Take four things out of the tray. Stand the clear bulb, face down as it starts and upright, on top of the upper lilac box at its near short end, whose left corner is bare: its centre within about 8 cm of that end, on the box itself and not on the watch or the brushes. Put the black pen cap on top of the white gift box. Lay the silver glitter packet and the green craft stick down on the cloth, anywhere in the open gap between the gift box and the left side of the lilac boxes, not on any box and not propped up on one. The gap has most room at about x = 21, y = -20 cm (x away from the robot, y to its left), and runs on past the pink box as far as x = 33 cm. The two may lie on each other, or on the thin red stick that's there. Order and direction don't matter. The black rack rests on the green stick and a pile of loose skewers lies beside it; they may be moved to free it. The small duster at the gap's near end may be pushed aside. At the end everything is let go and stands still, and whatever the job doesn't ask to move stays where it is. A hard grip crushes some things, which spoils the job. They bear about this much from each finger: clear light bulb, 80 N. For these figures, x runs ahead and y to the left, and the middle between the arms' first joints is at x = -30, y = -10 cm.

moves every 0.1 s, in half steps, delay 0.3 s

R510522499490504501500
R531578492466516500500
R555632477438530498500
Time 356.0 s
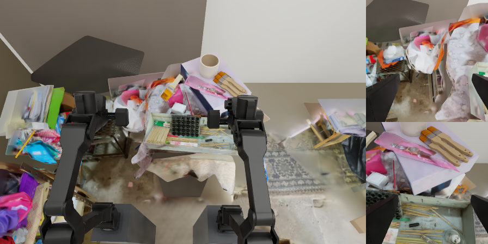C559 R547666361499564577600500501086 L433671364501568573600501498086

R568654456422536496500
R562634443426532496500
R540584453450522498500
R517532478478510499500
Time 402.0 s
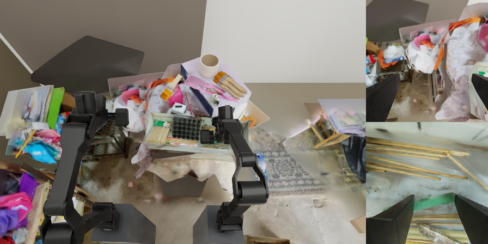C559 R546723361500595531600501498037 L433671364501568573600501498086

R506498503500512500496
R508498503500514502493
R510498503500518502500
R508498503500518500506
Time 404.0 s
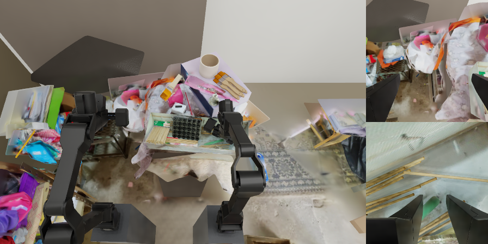C559 R552723362512597521585501448027 L433671364501568573600501498086

R502506498
R502508498498500502500
R502504498
R500506498
R498508498
R498508500
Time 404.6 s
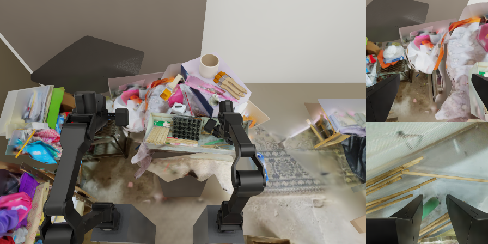C559 R552724362511597520585501448027 L433671364501568573600501498086

R500506500
R502506498
R500508498
R498506500
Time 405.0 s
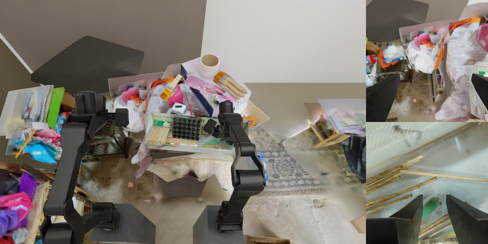C559 R552725362511597520585501448027 L433671364501568573600501498086

R500500500
R500500500
R500500500
hold
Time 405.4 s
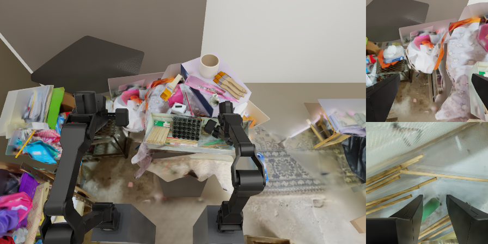C559 R552726362511597520585501448027 L433671364501568573600501498086

hold
R500500500502500500495
R500500500502500500495
R500502498500500500495
hold
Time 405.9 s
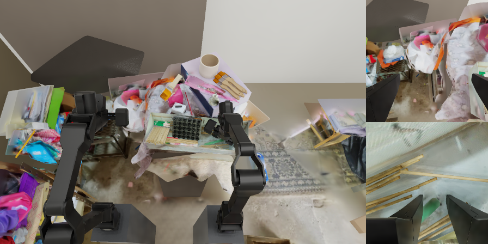C559 R552726362511597520585501448024 L433671364501568573600501498086

hold
hold
R500500500500500500495
R498500500500500500495
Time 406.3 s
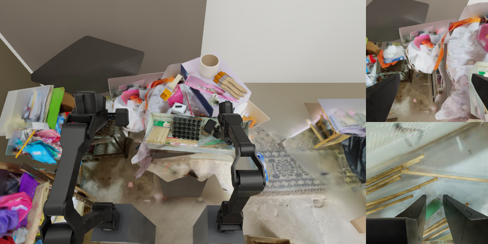C559 R552726362511597521586502448019 L433671364501568573600501498086

hold
hold
hold
hold
R502500500500500500495
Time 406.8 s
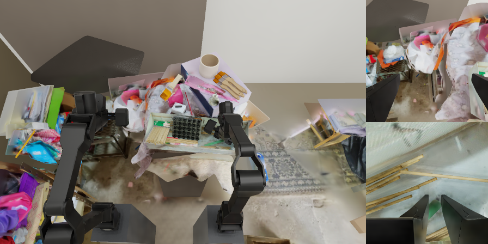C559 R552726362511597521585501448014 L433671364501568573600501498086

R502500500500500500495
R500498502500500500495
R500500502500500500495
R500498502500500500495
R500500500500500500495
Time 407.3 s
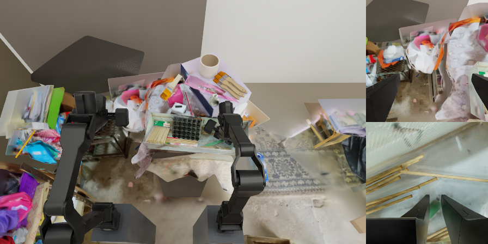C559 R552726362511597521585502448012 L433671364501568573600501498086

R498500500500500500495
R500502498500500500495
R502500500500500500495
R502500500500500500508
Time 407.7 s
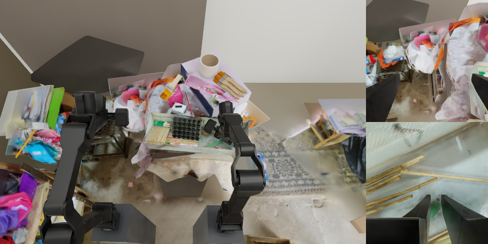C559 R552726362511597520585501448010 L433671364501568573600501498086

hold
hold
hold
hold
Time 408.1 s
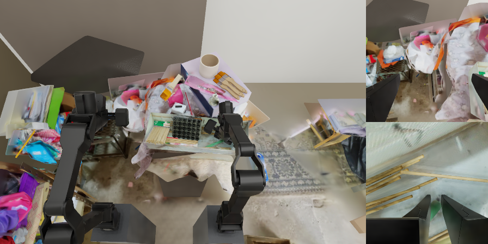C559 R552726362511597521585502448010 L433671364501568573600501498086

R499490504511500493500
R501480510520500486500
R498472518529498482500
R499468520533500480500
R488448515524490487500
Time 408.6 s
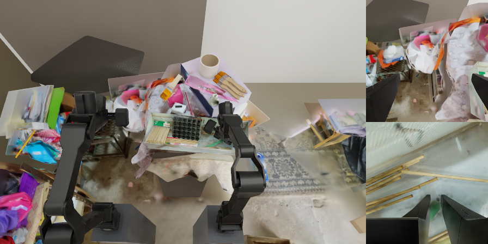C559 R552725363514595527586501449010 L433671364501568573600501498086

R479428509511482491500
R453416508503472492500
R432412507501466490500
R418412512500462488500
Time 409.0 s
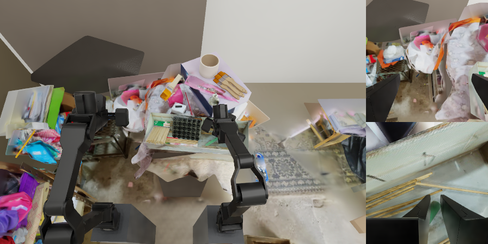C559 R550715366521588542589501454010 L433671364501568573600501498086

R413414515500464486500
R413416515500466486500
R411418515500466486500
R414418513500464484500
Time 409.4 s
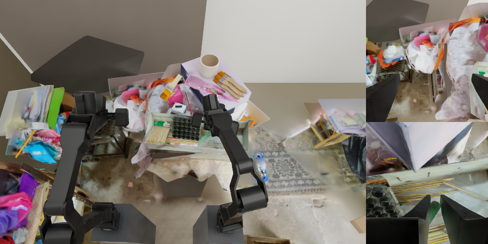C559 R535698368517587546597493478010 L433671364501568573600501498086

R414418513500464486500
R449450507499480490500
R484482502500494498500
hold
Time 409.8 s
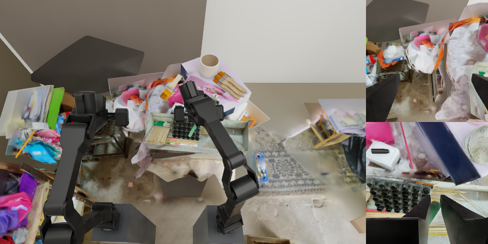C559 R517683371514586549598483503010 L433671364501568573600501498086

hold
hold
R500496500
hold
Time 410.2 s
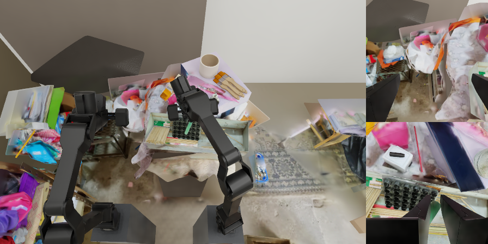C559 R515681372514586549598482505010 L433671364501568573600501498086

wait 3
R499500506500498498500
R495504520502492496500
R489508537505482493500
R485512551509472489500
R484510562512466487500
R485512569514464484500
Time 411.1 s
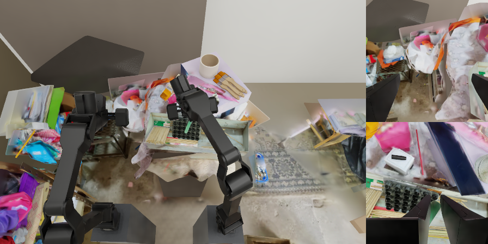C559 R514681375512585552597480510010 L433671364501568573600501498086

R485514573515462480500
R487514573515462478500
R489512567515464478500
R492508561517468478500
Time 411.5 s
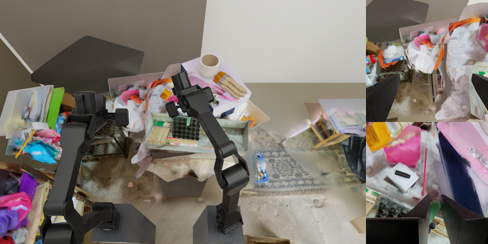C559 R511684389506578562589468532010 L433671364501568573600501498086

R495508552515474480500
R497508540510480483500
R497504524507488491500
R501500508502496496500
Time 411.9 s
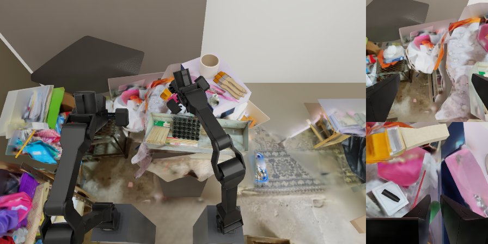C559 R509686401501571571574452547010 L433671364501568573600501498086

hold
hold
hold
hold
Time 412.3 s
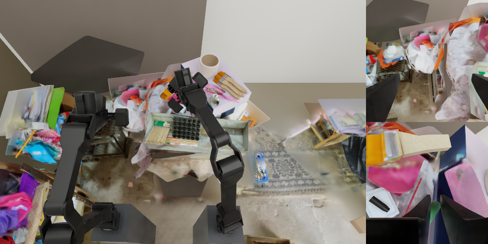C559 R509687404500569572570448550010 L433671364501568573600501498086

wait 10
R502518502502498498500
R505552505502496496500
R510580503503496494500
R512570500503496494500
R506532499
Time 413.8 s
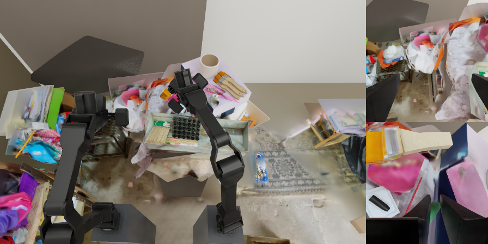C559 R509691404500568573569447549010 L433671364501568573600501498086

R502506498
hold
hold
hold
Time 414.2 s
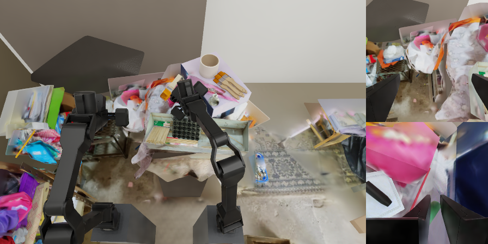C559 R511700404501568574566444550010 L433671364501568573600501498086

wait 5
R500498500500500502516
R500500500500500500516
R498498500500500500510
hold
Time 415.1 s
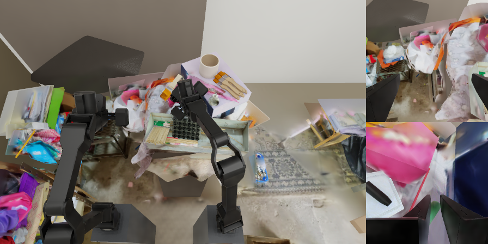C559 R511700404501567574566444550013 L433671364501568573600501498086

hold
hold
hold
R490470483498504504500
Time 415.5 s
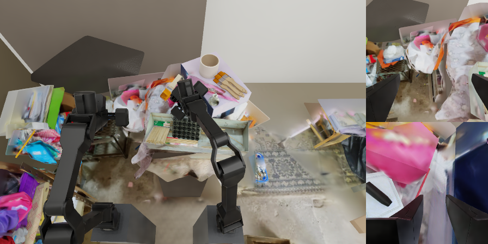C559 R511700404500568574566445550026 L433671364501568573600501498086

R484434466495508507500
R484430454490518517509
R493450449483524522509
R499462445481530524512
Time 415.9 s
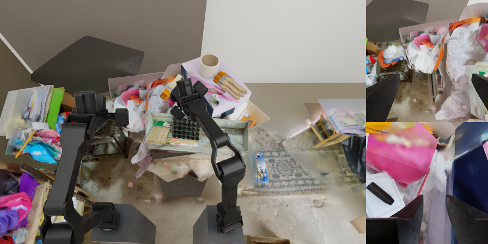C559 R509694401501569573569447550026 L433671364501568573600501498086

R497462443481528524506
R499462443483528524512
R503460444483528524507
R511458443481530522514
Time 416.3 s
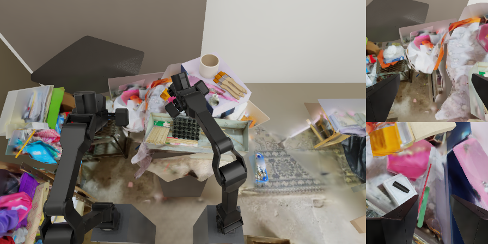C559 R508684390503577564584464540041 L433671364501568573600501498086

R520454438481530520509
R531452435483532520517
R536452436483532520510
R540452437482532518518
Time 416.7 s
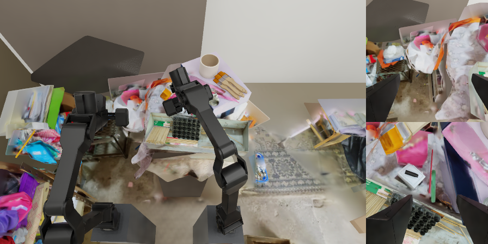C559 R510675379503585553595481525059 L433671364501568573600501498086

R541450435482532518509
R523474461489520511506
R508492487496508503500
hold
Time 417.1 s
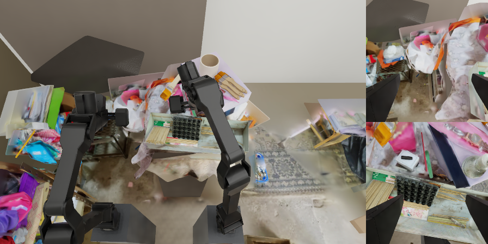C559 R517666368503590544600493506078 L433671364501568573600501498086

hold
hold
hold
R504506501
